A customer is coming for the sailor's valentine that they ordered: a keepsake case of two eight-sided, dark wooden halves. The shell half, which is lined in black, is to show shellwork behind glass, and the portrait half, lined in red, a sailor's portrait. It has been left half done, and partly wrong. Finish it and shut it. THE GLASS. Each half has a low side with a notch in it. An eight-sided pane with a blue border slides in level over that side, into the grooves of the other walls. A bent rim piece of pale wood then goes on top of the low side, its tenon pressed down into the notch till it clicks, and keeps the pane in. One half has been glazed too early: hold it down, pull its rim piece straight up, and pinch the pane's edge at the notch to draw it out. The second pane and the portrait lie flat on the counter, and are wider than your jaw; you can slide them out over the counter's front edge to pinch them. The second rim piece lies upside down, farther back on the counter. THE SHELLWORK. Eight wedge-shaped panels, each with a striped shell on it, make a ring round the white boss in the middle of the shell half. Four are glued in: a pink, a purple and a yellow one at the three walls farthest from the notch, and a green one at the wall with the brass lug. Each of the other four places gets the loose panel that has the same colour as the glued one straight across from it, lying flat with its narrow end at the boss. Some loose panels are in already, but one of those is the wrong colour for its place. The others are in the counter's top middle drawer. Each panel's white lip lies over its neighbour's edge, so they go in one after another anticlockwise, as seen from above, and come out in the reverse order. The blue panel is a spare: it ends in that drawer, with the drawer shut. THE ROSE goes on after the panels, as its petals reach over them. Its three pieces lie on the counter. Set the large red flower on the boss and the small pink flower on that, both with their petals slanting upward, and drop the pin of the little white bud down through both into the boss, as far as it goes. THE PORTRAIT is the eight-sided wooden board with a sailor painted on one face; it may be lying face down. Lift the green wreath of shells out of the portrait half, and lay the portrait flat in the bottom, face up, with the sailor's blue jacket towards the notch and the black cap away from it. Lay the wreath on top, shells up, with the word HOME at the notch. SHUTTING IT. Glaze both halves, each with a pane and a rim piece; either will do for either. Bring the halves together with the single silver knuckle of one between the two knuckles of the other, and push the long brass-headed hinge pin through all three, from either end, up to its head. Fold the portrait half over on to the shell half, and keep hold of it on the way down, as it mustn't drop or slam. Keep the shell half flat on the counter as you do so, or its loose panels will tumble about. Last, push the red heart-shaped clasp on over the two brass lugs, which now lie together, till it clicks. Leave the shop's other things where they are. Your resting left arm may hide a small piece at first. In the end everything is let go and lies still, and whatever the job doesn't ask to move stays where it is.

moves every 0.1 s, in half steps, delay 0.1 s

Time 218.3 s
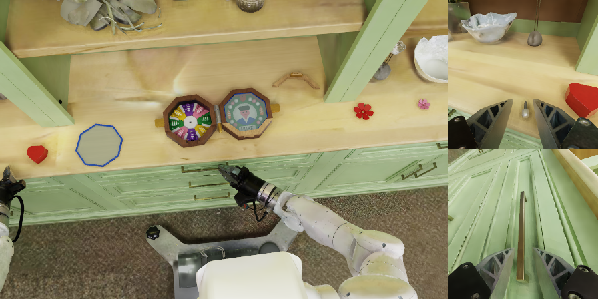C570 R495789343417518553498404530026e588712263 L336748328466547582592500538026e389656218

R500500500
R500502498
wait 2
R524498481
R546492463
R561480436
R559468418
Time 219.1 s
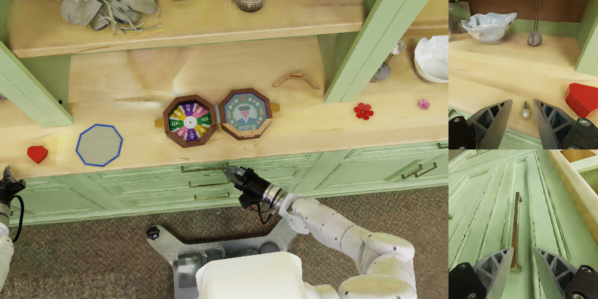C570 R500784340417516554500404528028e594710261 L336748328466547582592500538026e389656218

R549464417490506503500
R542458432483516508500
R531452457474528515500
R527452477468536521500
R520448484465540524500
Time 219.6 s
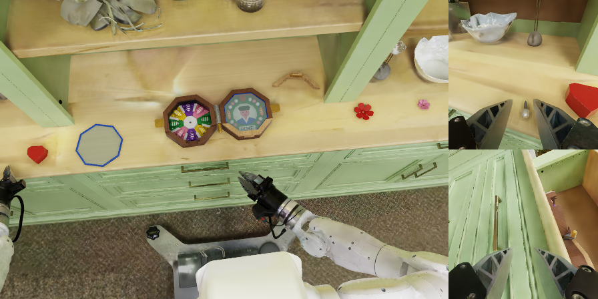C570 R512769332427515567515408537028e611700250 L336748328466547582592500538026e389656218

R518450486465540522500
R516448486467540523500
R515446488467540525500
R517444490467540527500
R517444492469540525500e493512457
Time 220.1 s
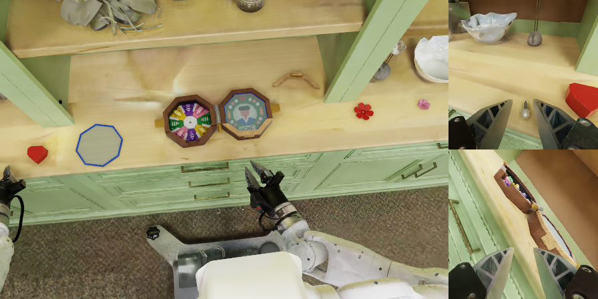C570 R519753334455523586552428546028e615697241 L336748328466547582592500538026e389656218

R522448498469542525500e481524454
R532454503467542527500
R545462513469542525510
R554470520471542525510
R569482530471542525518
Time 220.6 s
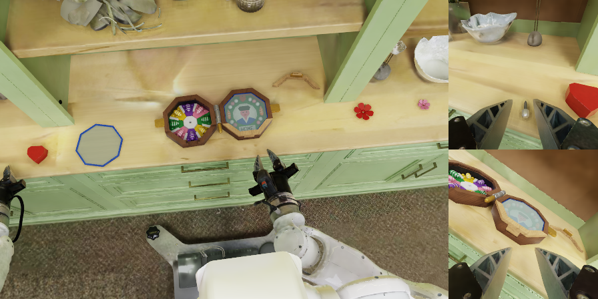C570 R529740338484541590582455535035e609704233 L336748328466547582592500538026e389656218

R582488537473542523513
R596496545473542523520
R601502547473540523515
R611502554478538520517e456528533
R609504554480536518510e503502565
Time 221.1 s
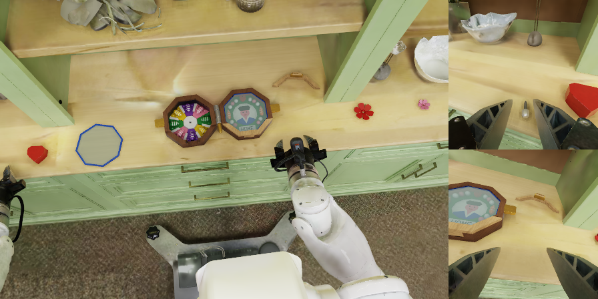C570 R552738348504561579598481510065e596714231 L336748328466547582592500538026e389656218

R611502556483530512509
R610500558485524508505
R611504556487520507500e546464557
R613504557489518505500e551458550
R613508553489516505500
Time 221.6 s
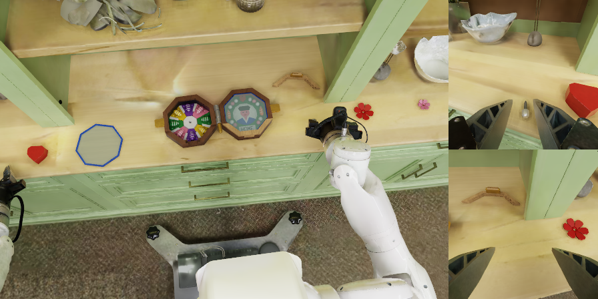C570 R578737362513573567599493489076e601710247 L336748328466547582592500538026e389656218

R609512552489516507500
R601528547489516507500e542452541
R596542545489516507500e540448539
R581552531487512505500
R564554523487510505500
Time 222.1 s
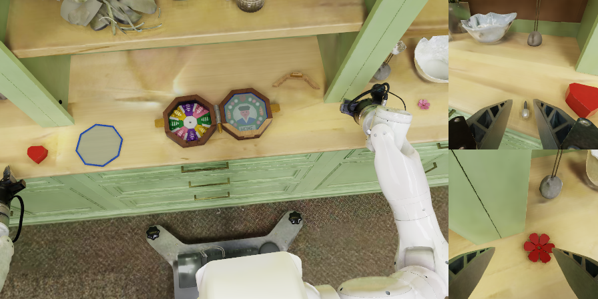C570 R603741376516579560597499475076e610699257 L336748328466547582592500538026e389656218

R541542513492508503500
R526532505494504501500e525464511
R510524499e526468505
R513518493
R501516492
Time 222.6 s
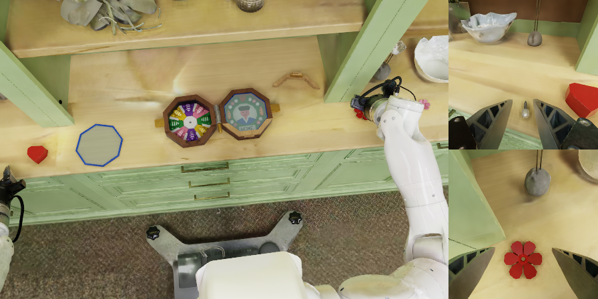C570 R611746380517581556596501471076e613694261 L336748328466547582592500538026e389656218

R501514494
R501516494
R501516492
R501512494
R502508496
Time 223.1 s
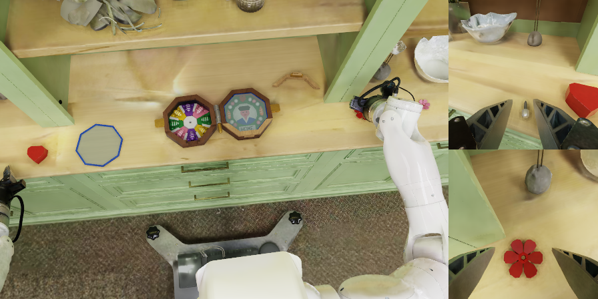C570 R611747379517582555596500471076e613694261 L336748328466547582592500538026e389656218

R500504498
hold
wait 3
R500514500
R500524500
R498526498
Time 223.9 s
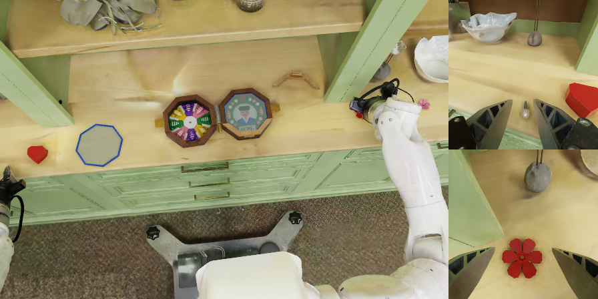C570 R611749379517582555596500471076e613694261 L336748328466547582592500538026e389656218

R496520500e518474502
R498518502e522468504
R504514500
R498514502
R498510502
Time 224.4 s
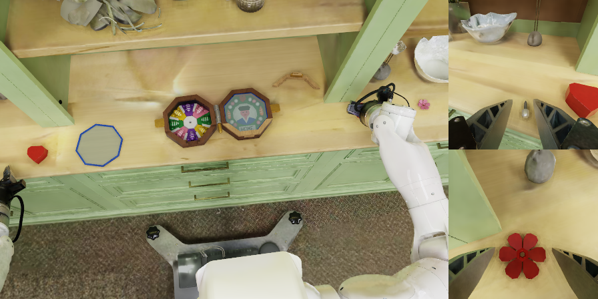C570 R611754379517582555596499471076e615690261 L336748328466547582592500538026e389656218

R498508502e510484505
R498508502e511482505
R502504502500500500478
R498500502500500500478
R500498502500500500488
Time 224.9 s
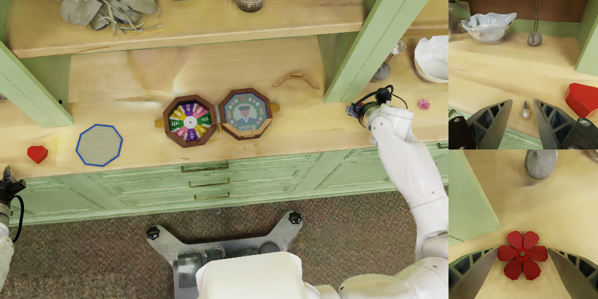C570 R611756379517582555596499471064e616689262 L336748328466547582592500538026e389656218

R498498504500500500494
R498498504500500502494
R498498502500500502494
R498498500500498500504
hold
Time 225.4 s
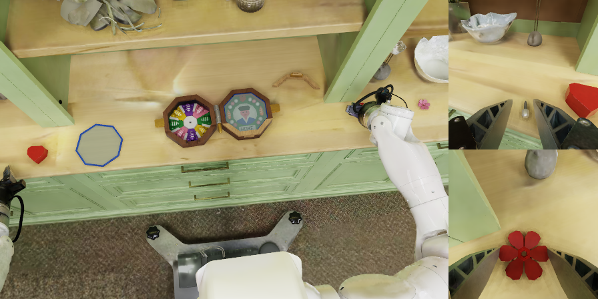C570 R611756379517582555596500471061e616688262 L336748328466547582592500538026e389656218

hold
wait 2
R502470500
R502438500
R479424504502498500500
R455430505504494500500
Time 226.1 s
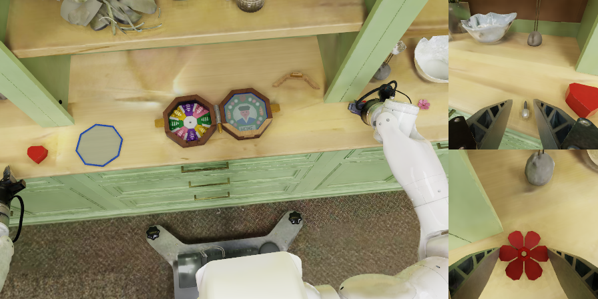C570 R610749378517583554596499472061e617687262 L336748328466547582592500538026e389656218

R434452501502488500500e509476509
R428466500502486500500e507476513
R430474496500488498500
R456486499500492500500
R450494501502490502500
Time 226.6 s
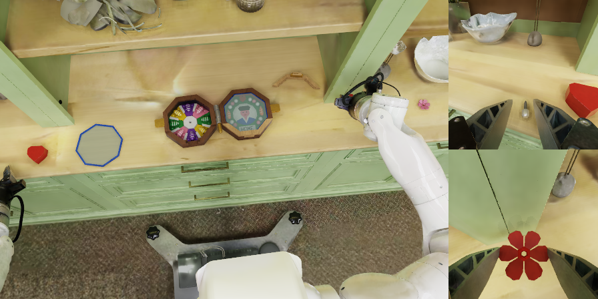C570 R596739378512582556598499480061e618683265 L336748328466547582592500538026e389656218

R438498497500490500500e496494514
R420496495500488500500e492494519
R452494499500492500500
R450498499500492500500
R438500495500488500500
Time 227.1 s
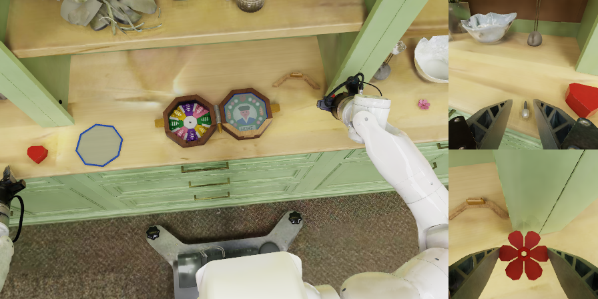C570 R582739377507582557599500488061e616683268 L336748328466547582592500538026e389656218

R418500493500484502500e486504519
R452498499502492500500
R450498499502492500500
R438500497500490500500
R420500495500486500500
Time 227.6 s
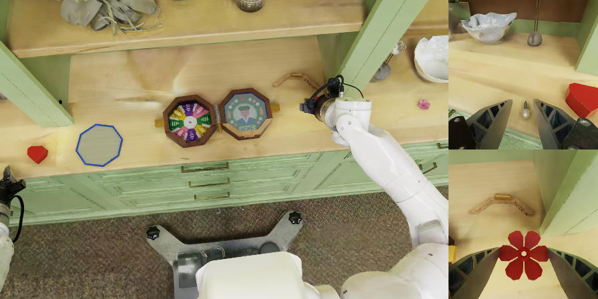C570 R568739376502582557600500497061e613685271 L336748328466547582592500538026e389656218

R450498497500492500500e492492519
R450498497500492500500e492488521
R440496499500490498500
R420498495500486500500
R448500496500490502500
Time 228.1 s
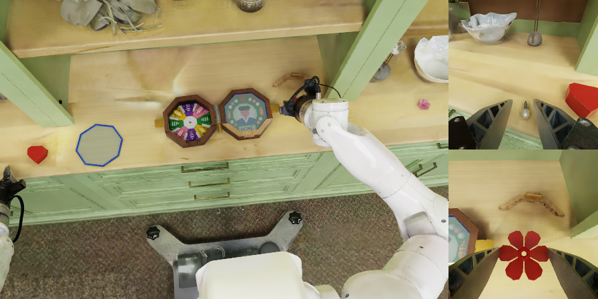C570 R552739375497582557600499506061e609686277 L336748328466547582592500538026e389656218

R452498497500492500500
R438498497500490500500e479496526
R420500493500486500500e475494529
R454500499500492500500
R452500499500492500500
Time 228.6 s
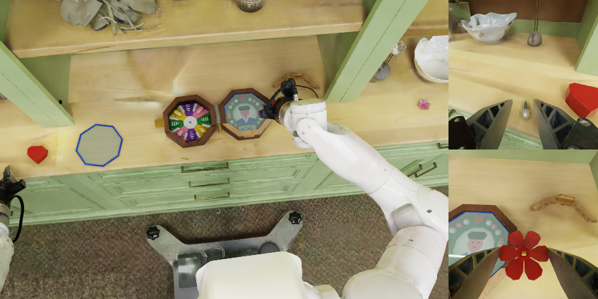C570 R538739374491582556599500515061e603687282 L336748328466547582592500538026e389656218

R440500497500490500500
R420500493500486500500
R454500497500492500500e484488520
R454498499500492500500e485484523
R444498500502490498500
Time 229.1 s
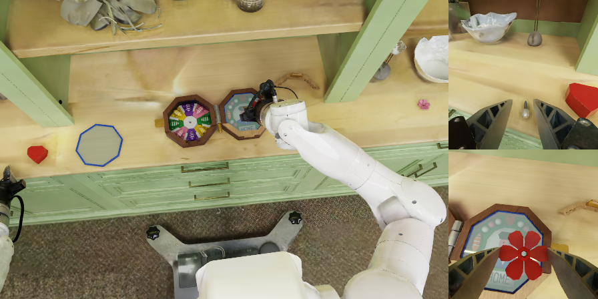C570 R524739373487582555597500524061e597687287 L336748328466547582592500538026e389656218

R422498495502488500500
R450502495500492500500
R454500497500492500500e478486522
R442500498500490500500e471484527
R424498496500486500500
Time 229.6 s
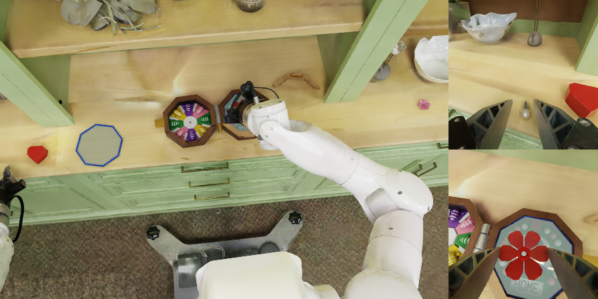C570 R510739372482582555595500532061e590686292 L336748328466547582592500538026e389656218

R452498499500492500500
R454500499500492500500
R440502497500490500500
R422502493500486500500e453484525
R452500497500492498500e474478521
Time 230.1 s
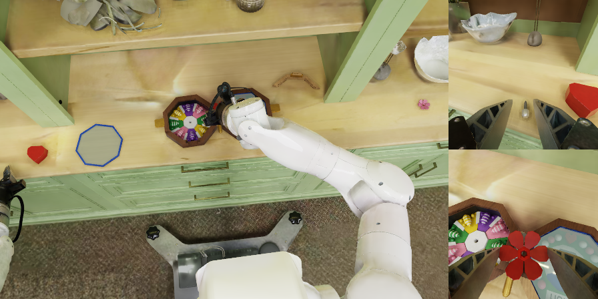C570 R494739371476582552591500541061e581685296 L336748328466547582592500538026e389656218

R456504499500494498500
R448510500500492500500
R440514495500490500500
R462510498500494500500
R468510497500494500500e481484510
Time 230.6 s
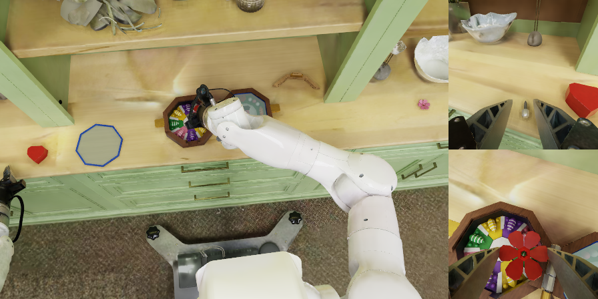C570 R481741370473582550588500547061e573683300 L336748328466547582592500538026e389656218

R474510499e483482512
R476508501500496498500
R478506500
R484504500502496500500
R486504500
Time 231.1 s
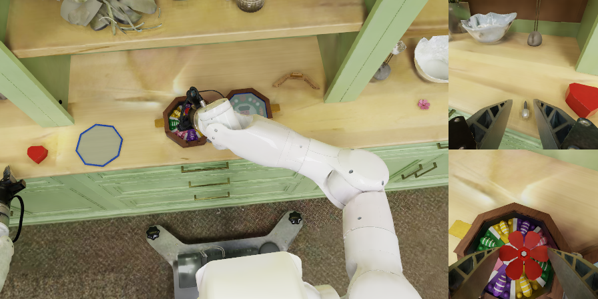C570 R475743369471582549586500551061e569681302 L336748328466547582592500538026e389656218

R488506499
R484506498500498500500e489484509
R484506498e489482509
R494502503
R496500502
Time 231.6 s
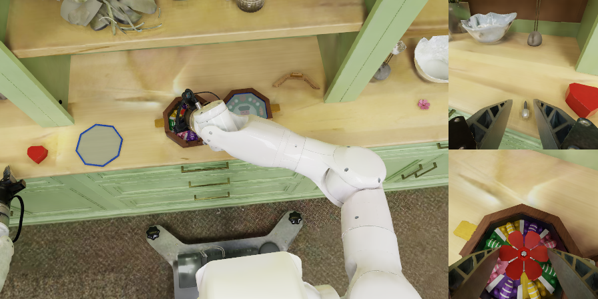C570 R472744369470582549585500552061e567679302 L336748328466547582592500538026e389656218

hold
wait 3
R498514498
R498526496
R499532494498498500500
R501520494
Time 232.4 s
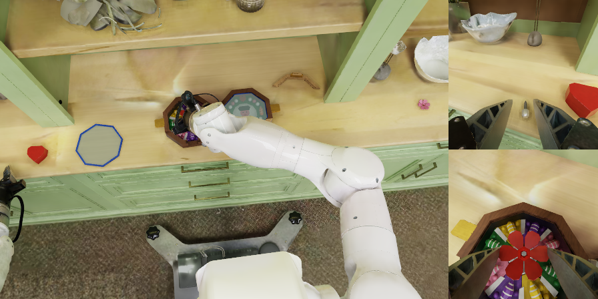C570 R471747369470582549585500553061e566680302 L336748328466547582592500538026e389656218

R502516498
R502516500
R502520498
R500518498
R500512498
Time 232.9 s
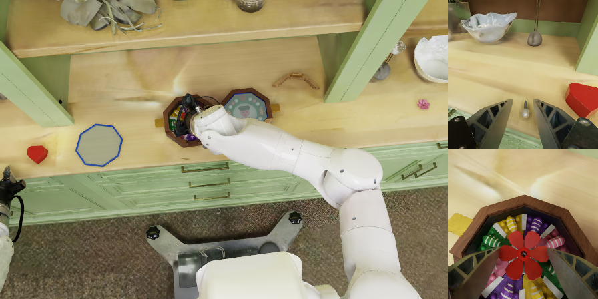C570 R472751369469582549585500553061e566681302 L336748328466547582592500538026e389656218

R500512498
R500512498
R500512498
R500506498
hold
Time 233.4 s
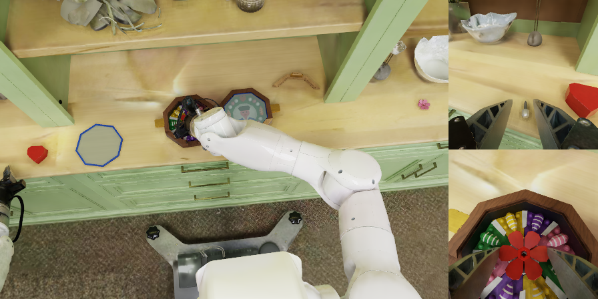C570 R472753369470582548585500553061e566681301 L336748328466547582592500538026e389656218

hold
R500502498500500498514
R500502498500500498508
hold
hold
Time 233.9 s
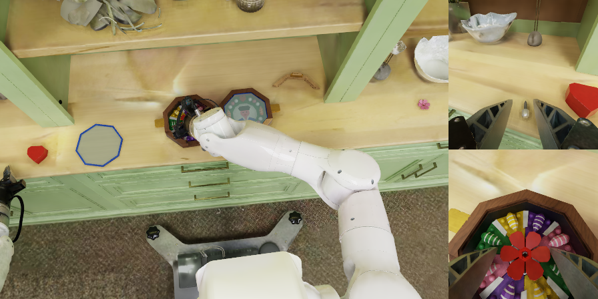C570 R471753368470582549585500553070e565681302 L336748328466547582592500538026e389656218

hold
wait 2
R500470500
R500438500
R515422510502504502500
R537430512504510502500
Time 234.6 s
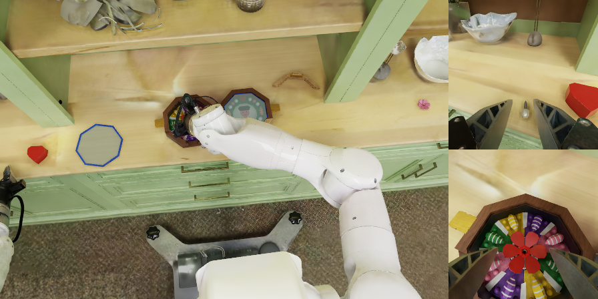C570 R472747368471583548585499552069e567680302 L336748328466547582592500538026e389656218

R559458513504514502500
R563474509504514502500
R572486508502516500500
R542490503500510502500
R544494505500510502500
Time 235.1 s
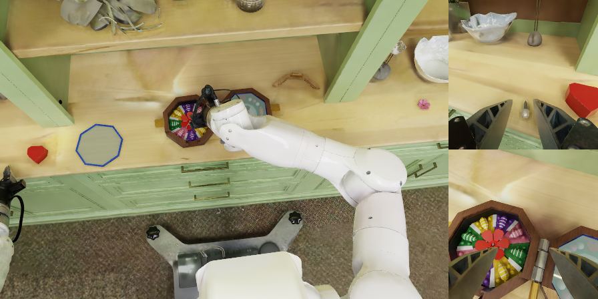C570 R487739370477582553591498542069e577678301 L336748328466547582592500538026e389656218

R560496507502514502500
R573496510502518500500
R546496503500512500500
R544494505502512502495
R560496507502514502495
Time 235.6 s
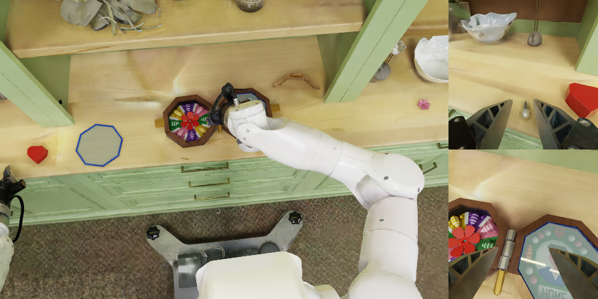C570 R501739371483582555595498532068e585678298 L336748328466547582592500538026e389656218

R576498508502516500500
R548496505500512500500
R546496503500512502500
R560496507502514502500
R577498510502518500500
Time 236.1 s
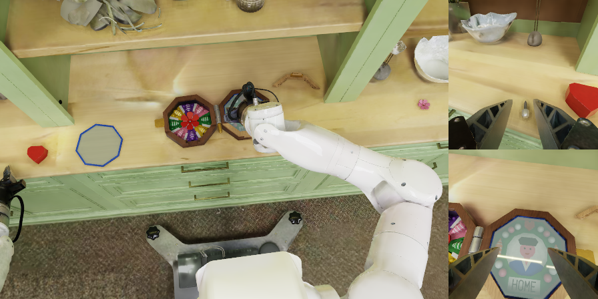C570 R516739373490581557598498520065e593678294 L336748328466547582592500538026e389656218

R548496505502512500500
R546496505502512500495
R558496504502514502495
R576496508502518500500
R548496505500512500500
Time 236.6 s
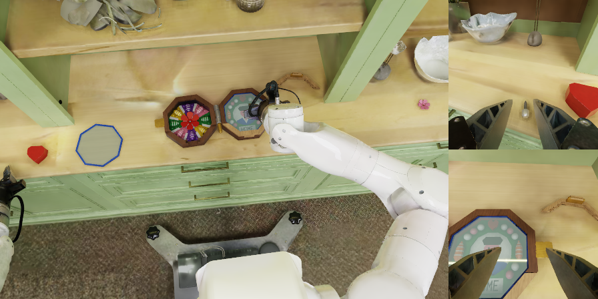C570 R532739374498581559600498507061e601677290 L336748328466547582592500538026e389656218

R546496505500510502500
R562496507502514502500
R578496508502518500500
R546498505502512500500
R547496507502512500495
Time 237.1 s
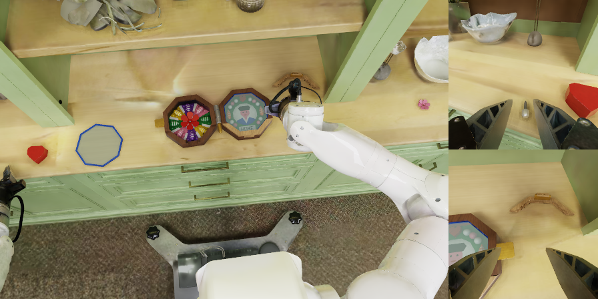C570 R547739375505580559600498495060e607675285 L336748328466547582592500538026e389656218

R560496507502514500495
R576496508502518500500
R548498505502512502500
R549498507502512502500
R561496509502514500500
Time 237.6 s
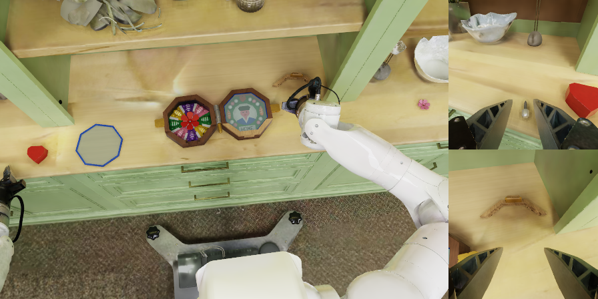C570 R560739377511580559599498484056e612673282 L336748328466547582592500538026e389656218

R578496508502518500500
R550496505502512502500
R549498507502512500500
R559498509502514500500e512502485
R576496508502518500500
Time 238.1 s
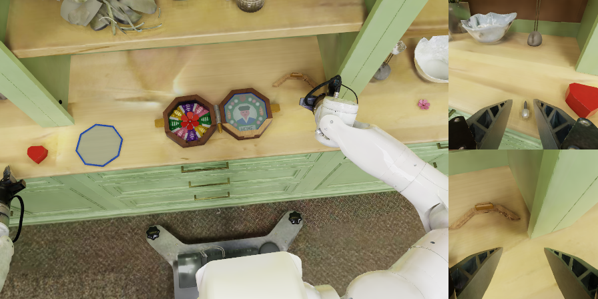C570 R575739378518579558596498473056e615671278 L336748328466547582592500538026e389656218

R552496506502512500500
R551496508502512500500
R561498509502516502500
R580496509502520502500
R551496508502512500500
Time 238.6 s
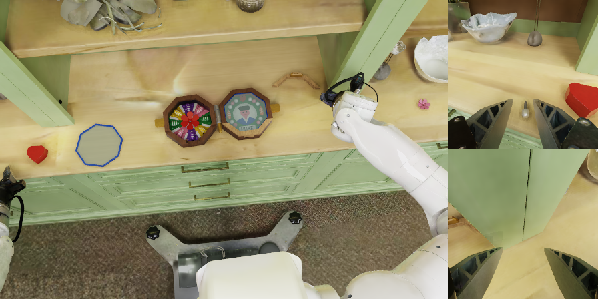C570 R591739379526579556592498461056e618671275 L336748328466547582592500538026e389656218

R549496507502512500500
R559498509502514500500
R578496508502518500500
R552496506502512500500
R551496508502512500500
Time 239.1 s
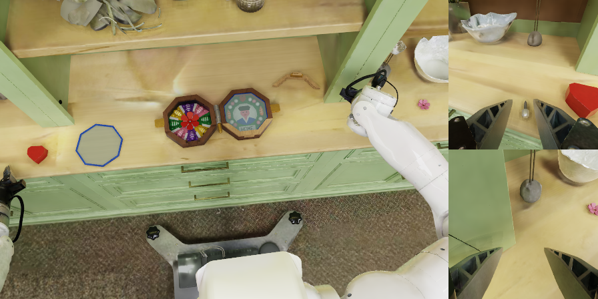C570 R606739381533578553587497450056e619669273 L336748328466547582592500538026e389656218

R561496509502514500500
R578494508504518500500
R551494508504512502500
R551494508502512500500e498508500
R561496509502516500500e496510502
